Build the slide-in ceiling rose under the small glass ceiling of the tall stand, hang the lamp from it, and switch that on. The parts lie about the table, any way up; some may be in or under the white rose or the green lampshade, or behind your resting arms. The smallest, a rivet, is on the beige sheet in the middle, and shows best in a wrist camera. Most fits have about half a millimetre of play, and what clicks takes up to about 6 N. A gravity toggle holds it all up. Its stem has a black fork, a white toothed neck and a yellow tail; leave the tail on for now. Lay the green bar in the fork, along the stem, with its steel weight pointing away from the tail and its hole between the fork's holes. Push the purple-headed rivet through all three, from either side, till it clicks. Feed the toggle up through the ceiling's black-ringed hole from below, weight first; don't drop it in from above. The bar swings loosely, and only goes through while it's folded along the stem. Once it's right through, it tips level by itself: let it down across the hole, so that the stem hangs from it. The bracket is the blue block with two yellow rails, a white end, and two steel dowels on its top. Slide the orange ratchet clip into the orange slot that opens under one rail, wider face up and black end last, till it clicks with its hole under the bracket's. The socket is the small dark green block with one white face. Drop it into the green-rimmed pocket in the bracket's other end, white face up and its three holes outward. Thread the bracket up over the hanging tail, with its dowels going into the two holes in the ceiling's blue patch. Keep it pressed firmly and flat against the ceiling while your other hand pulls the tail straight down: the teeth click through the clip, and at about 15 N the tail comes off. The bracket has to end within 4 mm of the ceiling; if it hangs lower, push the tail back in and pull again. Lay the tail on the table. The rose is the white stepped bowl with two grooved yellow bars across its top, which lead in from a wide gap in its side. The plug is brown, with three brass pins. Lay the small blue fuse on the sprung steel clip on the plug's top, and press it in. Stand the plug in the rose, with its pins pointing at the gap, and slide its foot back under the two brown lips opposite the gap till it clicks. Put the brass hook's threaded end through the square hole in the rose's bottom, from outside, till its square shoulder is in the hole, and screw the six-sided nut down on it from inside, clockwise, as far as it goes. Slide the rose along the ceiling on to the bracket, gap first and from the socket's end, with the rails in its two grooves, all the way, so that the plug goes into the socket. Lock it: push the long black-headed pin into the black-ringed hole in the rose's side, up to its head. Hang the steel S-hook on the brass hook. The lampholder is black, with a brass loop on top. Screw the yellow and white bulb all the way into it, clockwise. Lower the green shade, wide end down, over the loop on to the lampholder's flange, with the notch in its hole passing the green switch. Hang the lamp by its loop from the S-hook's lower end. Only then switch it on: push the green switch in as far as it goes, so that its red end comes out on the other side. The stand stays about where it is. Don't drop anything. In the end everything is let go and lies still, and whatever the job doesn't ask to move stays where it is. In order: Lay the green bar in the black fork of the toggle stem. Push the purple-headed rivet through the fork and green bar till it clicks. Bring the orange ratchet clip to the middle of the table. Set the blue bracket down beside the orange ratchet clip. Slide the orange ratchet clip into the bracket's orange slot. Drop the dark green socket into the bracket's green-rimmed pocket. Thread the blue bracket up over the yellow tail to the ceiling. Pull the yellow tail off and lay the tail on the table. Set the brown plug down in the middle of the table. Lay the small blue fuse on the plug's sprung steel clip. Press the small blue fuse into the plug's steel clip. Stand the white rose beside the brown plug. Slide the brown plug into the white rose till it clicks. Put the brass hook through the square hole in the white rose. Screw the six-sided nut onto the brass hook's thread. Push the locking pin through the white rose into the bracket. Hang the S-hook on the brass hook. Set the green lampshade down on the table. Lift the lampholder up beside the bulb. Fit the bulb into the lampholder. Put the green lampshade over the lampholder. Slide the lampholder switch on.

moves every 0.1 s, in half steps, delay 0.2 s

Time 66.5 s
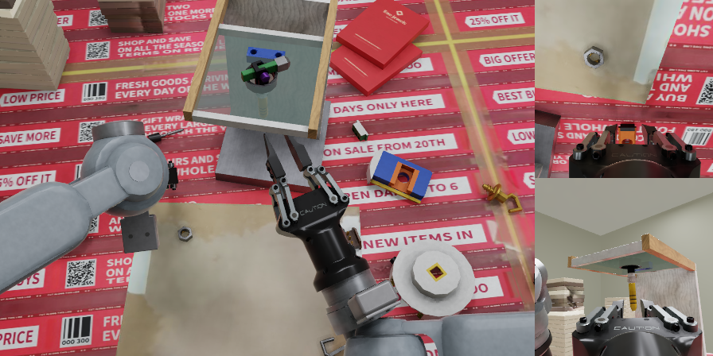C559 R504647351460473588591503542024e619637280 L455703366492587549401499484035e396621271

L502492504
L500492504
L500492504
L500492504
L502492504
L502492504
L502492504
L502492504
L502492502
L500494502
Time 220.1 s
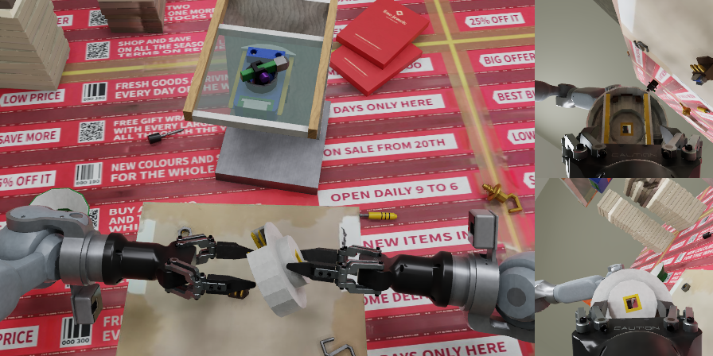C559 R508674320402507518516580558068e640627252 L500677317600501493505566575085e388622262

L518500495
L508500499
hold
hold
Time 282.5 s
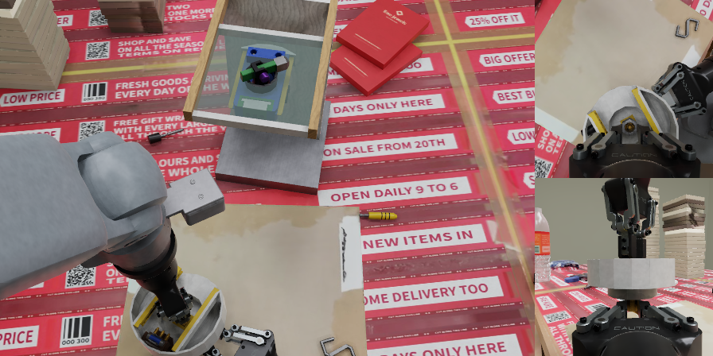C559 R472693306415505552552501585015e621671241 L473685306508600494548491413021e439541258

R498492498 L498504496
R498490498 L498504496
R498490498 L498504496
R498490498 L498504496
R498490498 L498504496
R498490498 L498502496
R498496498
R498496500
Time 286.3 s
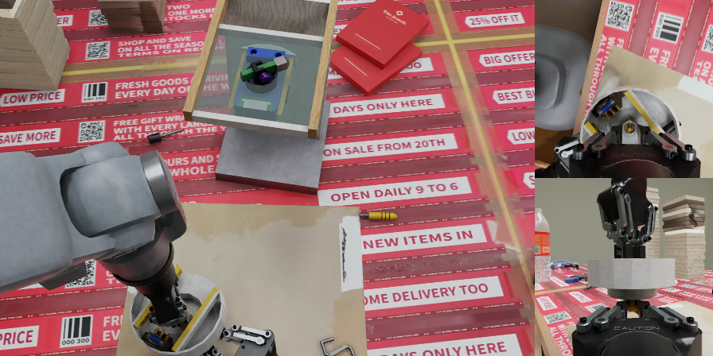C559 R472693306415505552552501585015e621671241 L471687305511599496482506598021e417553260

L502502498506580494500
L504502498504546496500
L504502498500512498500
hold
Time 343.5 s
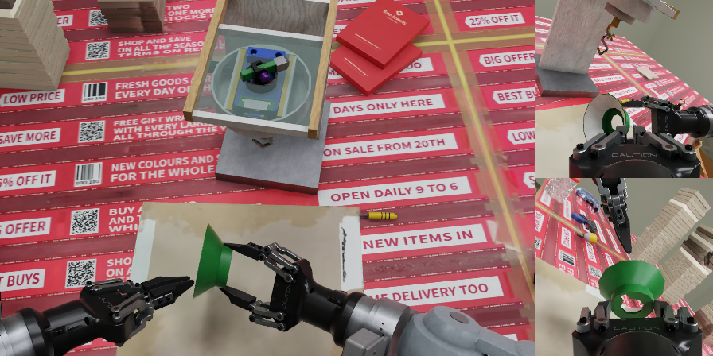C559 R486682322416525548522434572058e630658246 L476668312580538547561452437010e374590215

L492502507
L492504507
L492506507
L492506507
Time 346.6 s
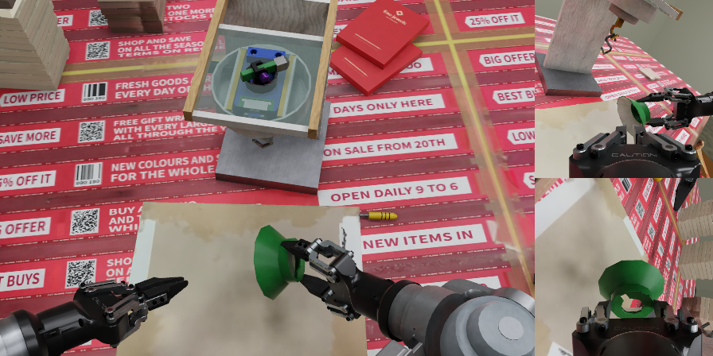C559 R511684325441558556460419542058e639638249 L475669312579538548561452437010e373592212

R580516501516470431490
R582522505512466431490
R582530503509466430490
R578532507504466434490
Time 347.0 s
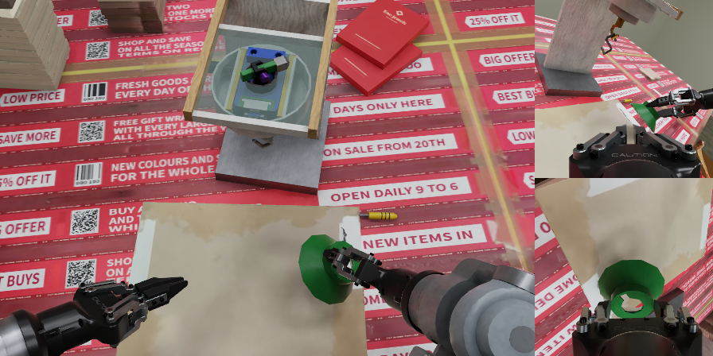C559 R529688325465576555417447519058e639633252 L475669312579538548561452437010e373592212

R572534505498468440490
R556528506497476456490
R540522505496482468490
R520512501497490484490
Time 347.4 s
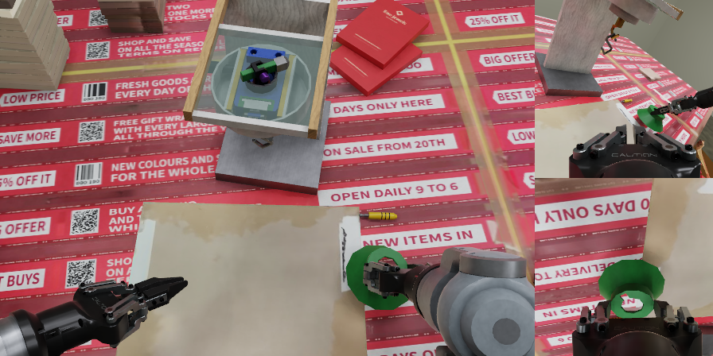C559 R545695326489585551401489497058e637632257 L475669312579538548561452437010e373592212

R504504502
hold
hold
hold
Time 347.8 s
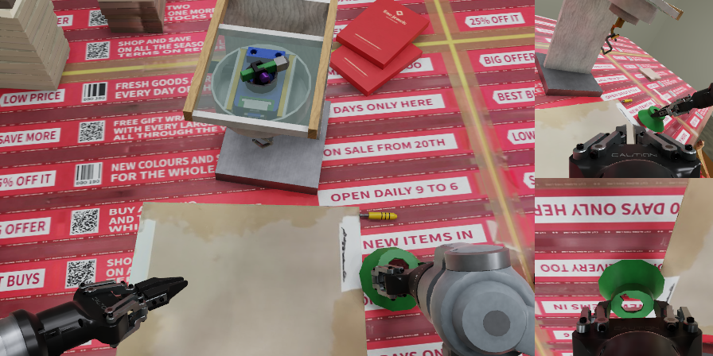C559 R548697326495587549400499491058e636632259 L475669312579538548562452437010e373592212

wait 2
R500510502504502500490
R500522502506502500490
R496528494
R496522494
R498514498
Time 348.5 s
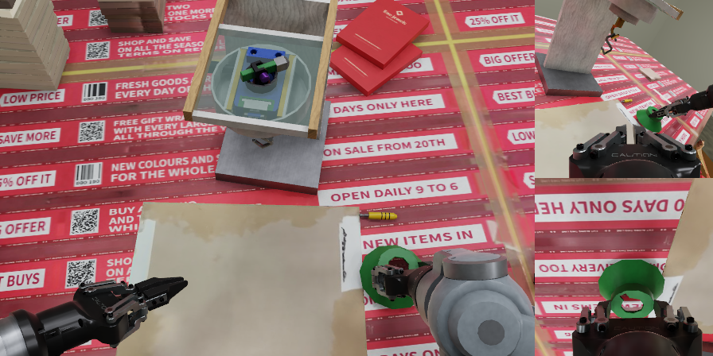C559 R549700327495586552400500491058e636633258 L475669312579538548562452437010e373592212

R498510498
R498506498e502488504
R498504496e502488504
R500504496
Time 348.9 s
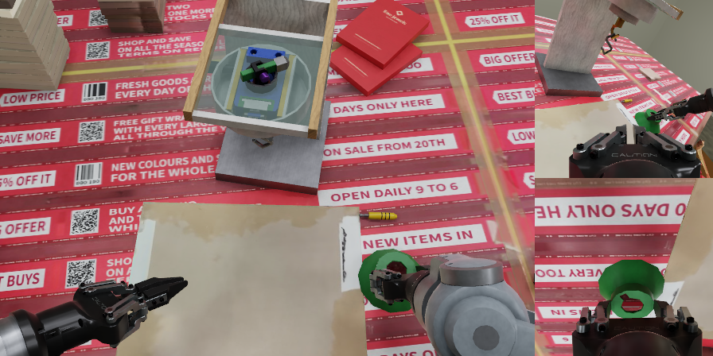C559 R548701327495585552400500491058e636633258 L475669312579538548562452437010e373592212

R500504496
R500504496
R500504496
R500504496
R500504496
R500504496
R500504496
R500504496
R500504496
R500504496
R500502496498500500514
R500502496498500500509
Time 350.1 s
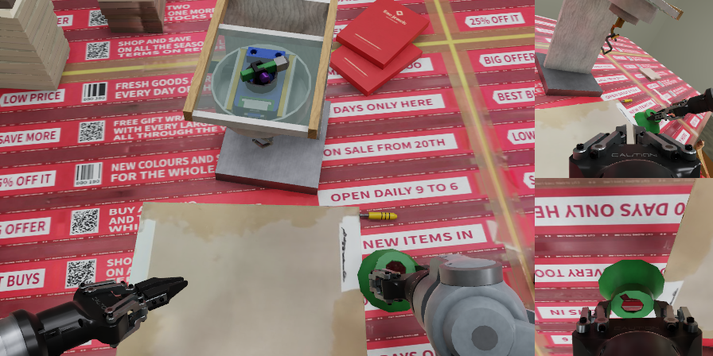C559 R548701327495585552400499491058e636632259 L475669312579538548562452437010e373592212

R500500500500500500507
R500496504
R500480496
R501466488
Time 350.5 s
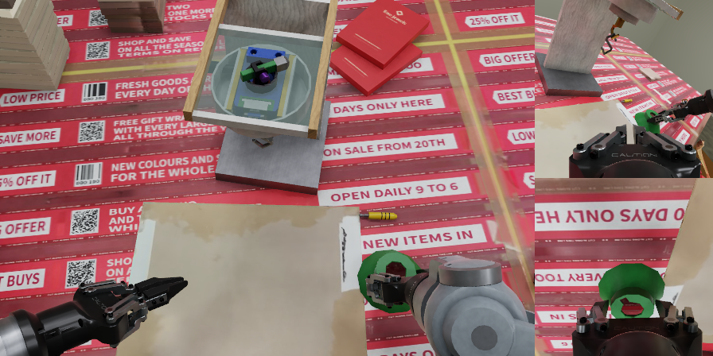C559 R548702326495586550400499491066e636631258 L475669312579538548562452437010e373592212

R499454486e510472495
R497452484e510470495
R499466492
R496484500
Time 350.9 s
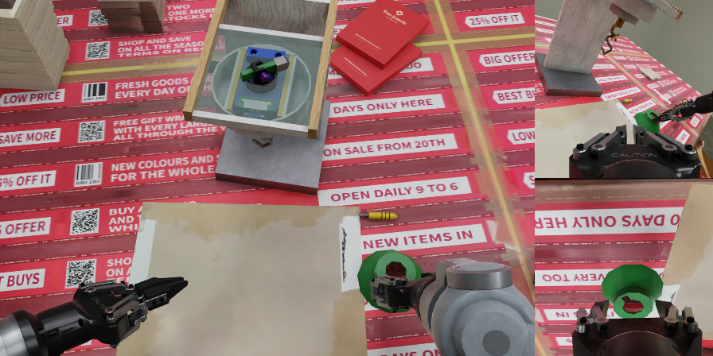C559 R549696322496587550400500492066e637629258 L475669312579538548562452437010e373592212

R498492504
R496492504
R496492504
R496492504
R496494504
R496494504
R498494504
R498494504
R498494504
R498494504
R498494504
R498496502
hold
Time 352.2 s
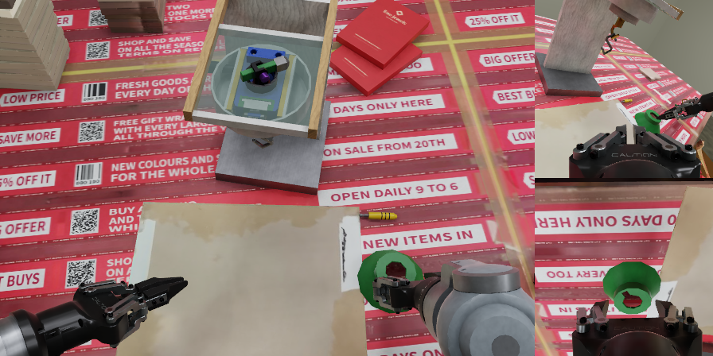C559 R549695322495586551400499492066e638627257 L475669312579538548562452437010e373592212

hold
hold
R508494499498504500476 L480506505513510517540
R518488497494510502476 L457510507528518532540
R530482498492514501483 L435512514539528547529e507474488
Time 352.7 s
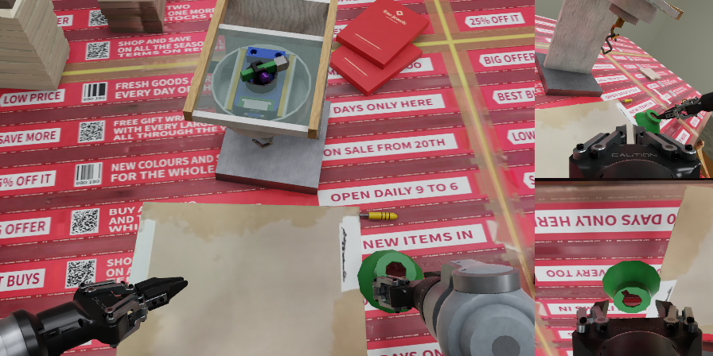C559 R549694322496586550400499492060e638627257 L474670312579540547562457434020e373591212

R540478501490518499500 L425518511545534553511e509472491
R544476501490520501500 L419514517547538555500
R544474505490520501500e511466489 L419516511545538555500
R548474507488520501500e511464487 L419514513545540555500
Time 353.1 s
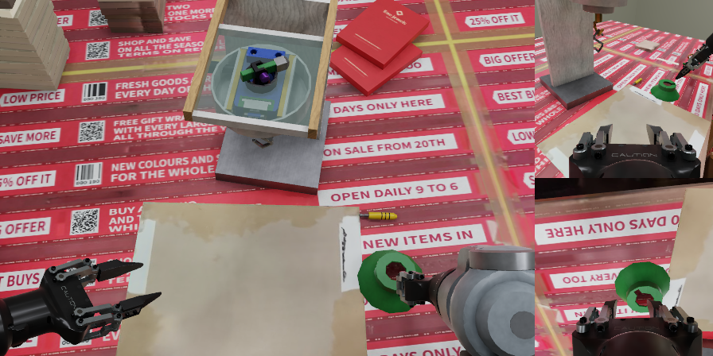C559 R555691320499589545400498502043e639624256 L462672314573552544553497415049e375586211

R550472509488518501500 L419516509545542555500
R555472512488518503500 L417512509542544557500e509480489
R555470512488520503500 L417512507538544557500e505486484
R559472514486520503500 L419512509537544554500
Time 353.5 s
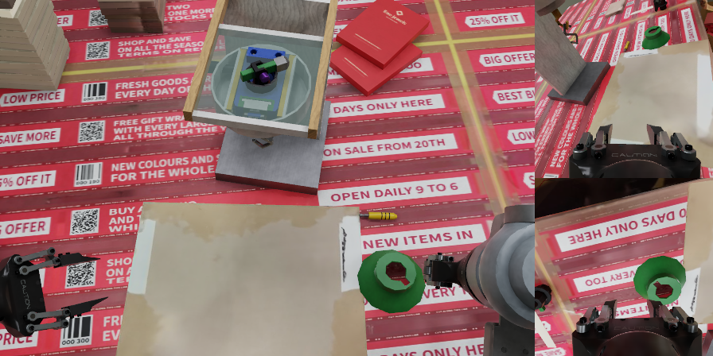C559 R565685320503594535401497516043e641618253 L444676315561567542510546412049e378578210

R557474514486518505500 L419514507535544554500
R565476514486520505500 L417516507530544556500
R567478514484522505500 L415518507526544558500
R571484515484524505500 L413520508524546560500
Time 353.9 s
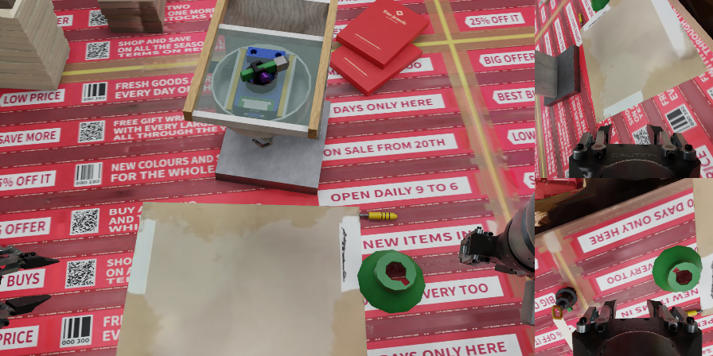C559 R576680322503597524404496528043e643613249 L427680316544578543460561431049e379576208

R577486515484524505500 L411524508522548562500
R578494509484526505500 L409530510516546561500
R578500509486528505500 L411534512512544559500
R574512505488528503500 L415538517506542557500
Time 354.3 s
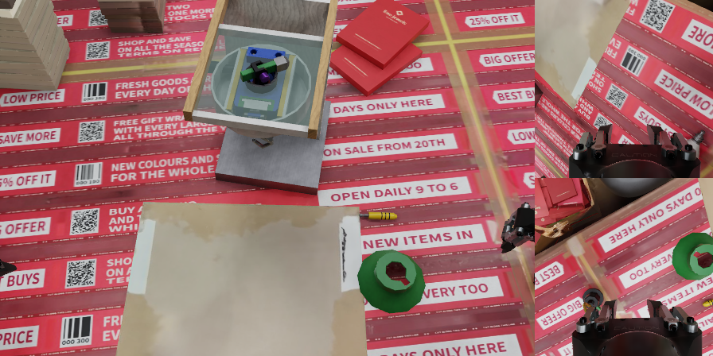C559 R589678323502599511410497543043e644605246 L408685318521587545417540462049e379575208

R572518501488526503500 L417540517503540552500
R554520495490520503500 L435532516499530540500
R542518497492516501500 L449526515498520530500
R520512497496508500500 L475512510499512516500
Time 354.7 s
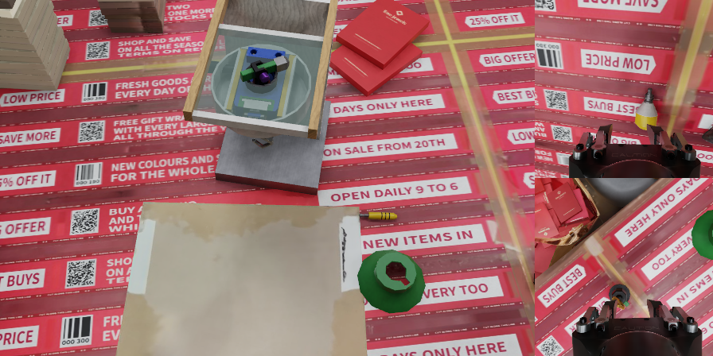C559 R601681323501600503417499556043e644602243 L393693320503590544401510486049e379576213

R510504499 L494502504
R502500500 L500496502
hold
hold
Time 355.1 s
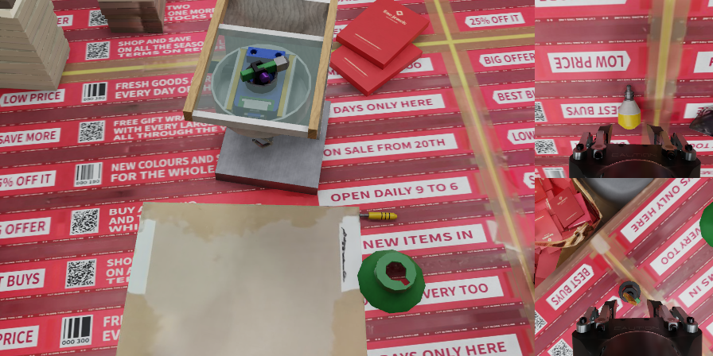C559 R605683323501600501420500560043e644602243 L388695322497590544400500493049e379576217

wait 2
R502522500 L500510504502498500500
R504540502500496500500 L499522508504498500500
R504552498 L499530508504498498500
R506550498498496502500 L497530510504498498500e480544493
R506550500500494502500 L497524510e482544493
R508550501500494500500 L499520508
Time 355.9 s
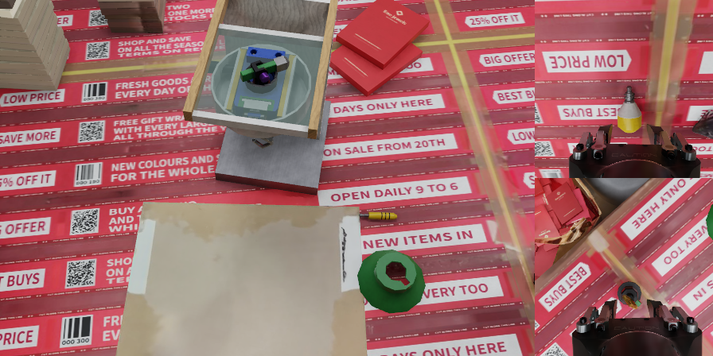C559 R605691323500600501419500558043e644603243 L387700324496588547400500492049e378579218

R506544498 L499516512
R504538498 L497518510
R502526500 L499512508e494518504
R502518498e497488508 L500506506e494518498
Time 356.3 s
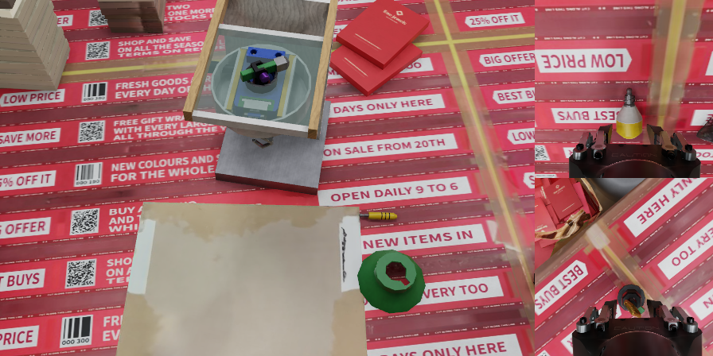C559 R606700324500600502417499556043e644604244 L387704325497588547400501492049e376584219

R502508500e498488506 L500504502
hold
hold
hold
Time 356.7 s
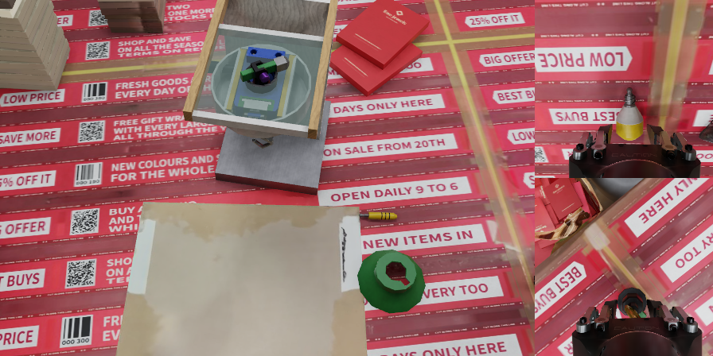C559 R606702323500600501417500556043e643603245 L387705326497588547400501492049e375586219

hold
R500500502500500500469 L500500500502498500470
R500500502500500500469 L500500502502498500470
R500500500500500500478 L504500500500500500478
R500500500500500500486 L504502498498502500485
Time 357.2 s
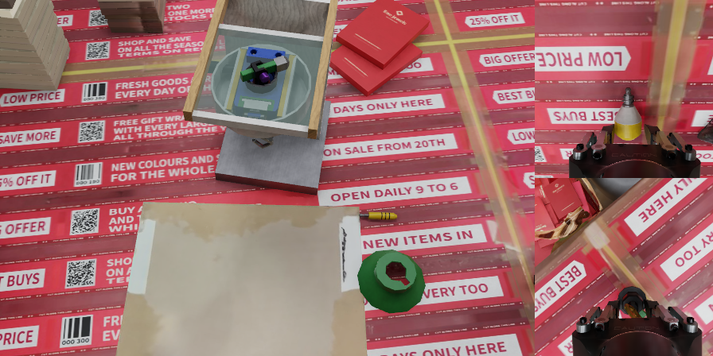C559 R606702324500600501417500556028e643603245 L387705326496588548400500491036e375587219

R500500500500500500486 L502502498500500500485
R500500500500500500486 L502502498500500500485
hold
hold
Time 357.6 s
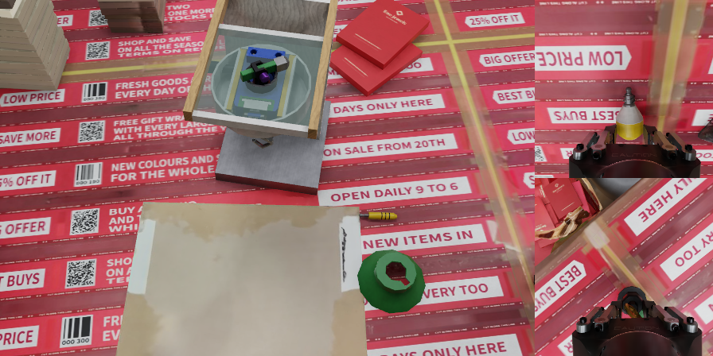C559 R606702324500600501417500556028e643603245 L387705326496588548400500491036e375586218

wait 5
R500478500 L500480498
R500458500 L500458498
R453446509507486510490 L540454509505494488490
R409446514513474519490 L578466509507486478490
R379454510519464517490 L608474507510484473490
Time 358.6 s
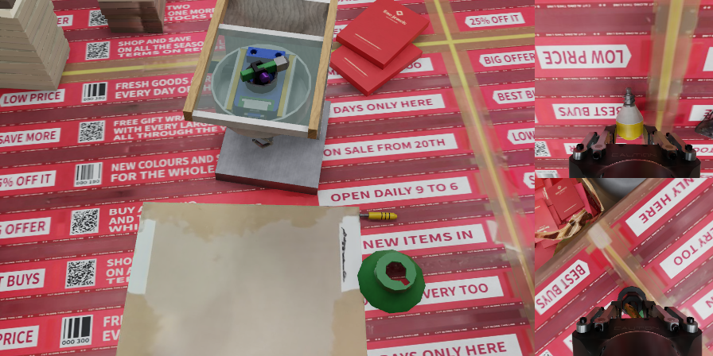C559 R605697324499600501416499555028e644602245 L388700326497588547400501491036e375586216

R371464508523458514490 L616472511512484471490
R364474497528450508490 L624474510510484469490
R366480495530446502490 L626474508508484468490
R363488483534438498490 L630472508506484466490
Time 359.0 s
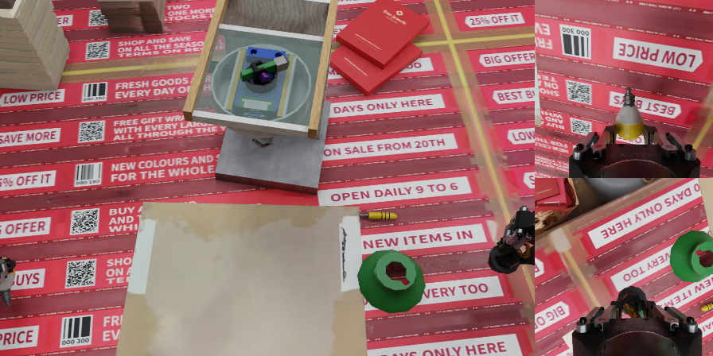C559 R580688328486598517405482526028e644602245 L412695327509584553406525478036e374589215

R365492479538434494490e494512524 L630474508504484464490
R374494472539432492490e495518520 L624474508504486466490e502504534
R380496470541430493490 L618474508504486468490e504506538
R398498469540438495490 L606476507504488472490
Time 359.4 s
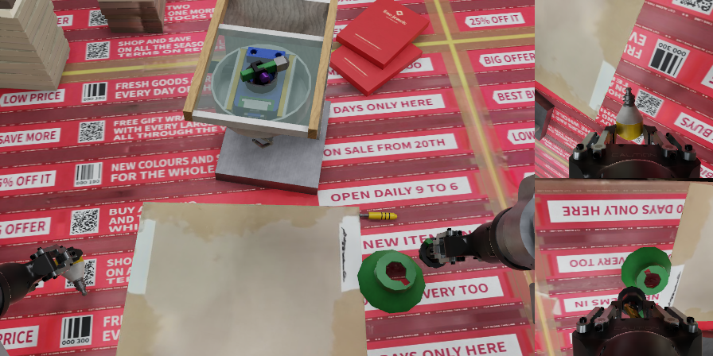C559 R554685327478591536404486477028e643603248 L437691328523578558418548467036e374589220

R412498468540444497490 L596478506504492474490
R426498471540452499490 L584482505502492476490
R434498470538456498490 L578482507499492478490
R440498470538462500490 L574482507499492480490
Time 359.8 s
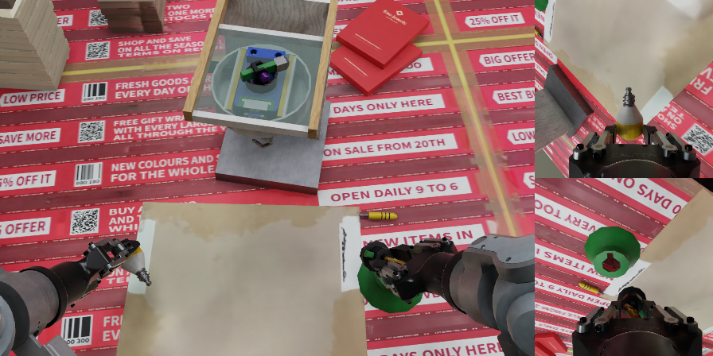C559 R537683325465579551419502442028e643605248 L455687329531573561431561462036e375589227

R444498472540466505490 L570482507501494480490
R446500470540468505490 L570484507501494480490e508514537
R450500473542470505490 L568484506499494480490
R450496473546472509490 L572480507499494480490
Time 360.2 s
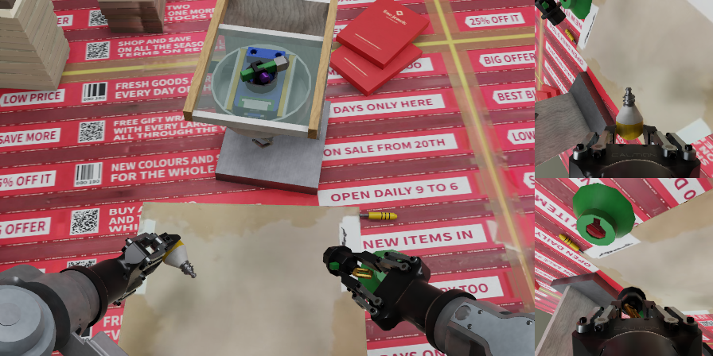C559 R524680321447557563439527425028e643608247 L471684330539567563445572458036e378590237

R454498473550474509490 L572480507499494480490
R459502477550480509490 L570482505499494480490
R461504479546484509490e476542559 L566484506499494480490
R471508484534488506490e477538549 L552486505499496486490
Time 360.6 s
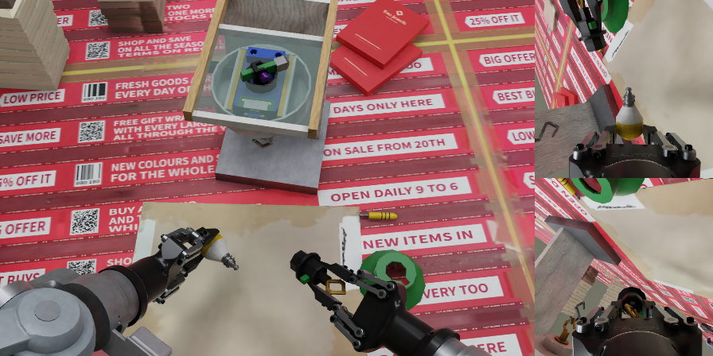C559 R513675317432526568450552430028e642612251 L485682331546562564458578454036e380592245

R483506491526494506490 L538488504499498490490
R492504497514496503490 L520490505
R498508498 L506496506
L498496506
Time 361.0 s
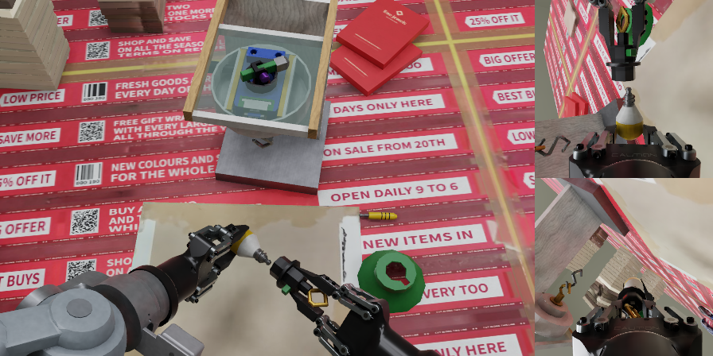C559 R508676315427510567452563439028e638618260 L494680331549559564465581452036e383594250

L498494506
L498494506
L498494506
L498494506
L500496506
L500498504
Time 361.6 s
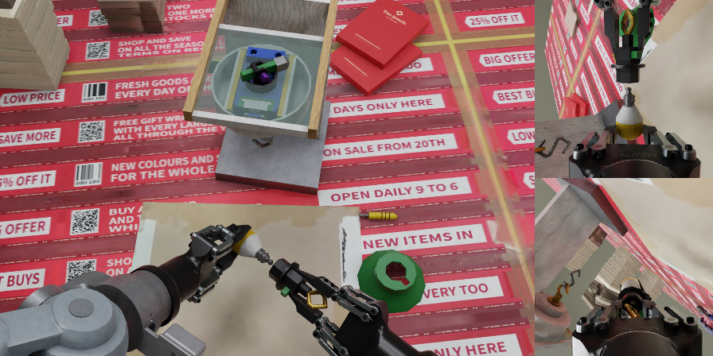C559 R509676315427510567452563439028e638618260 L494680331549559564465581452036e383594250

hold
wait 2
R498500506498504498490
R495500512496506496490
R492494505
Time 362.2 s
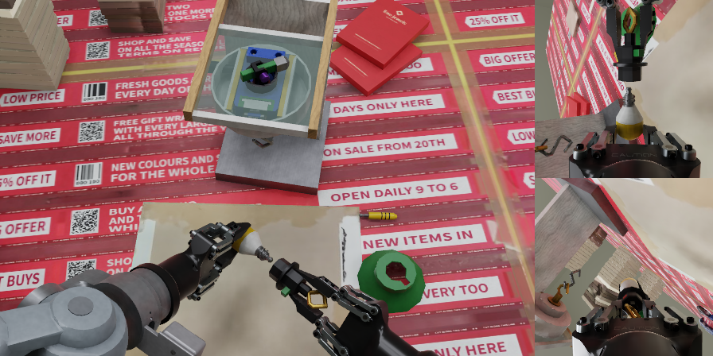C559 R509677315428511568452563439028e638618260 L493680332549559564465581453036e383594250

R494494500
hold
hold
hold
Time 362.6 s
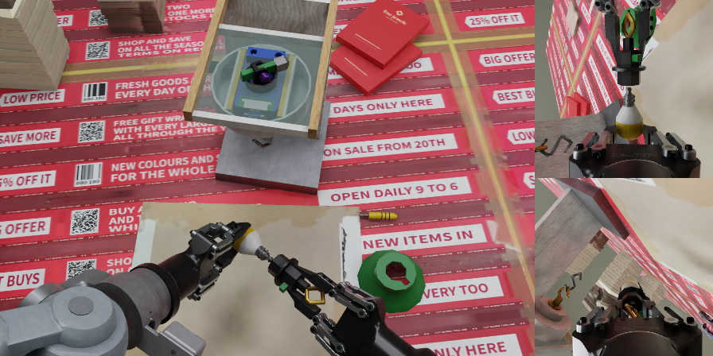C559 R508676316429513569452563439028e637618262 L493680332549559564465581453036e383594250

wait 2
R496502506500500500506
R489502511
R489502513
R491504513
R495504512e484492527
R495504510e484488527
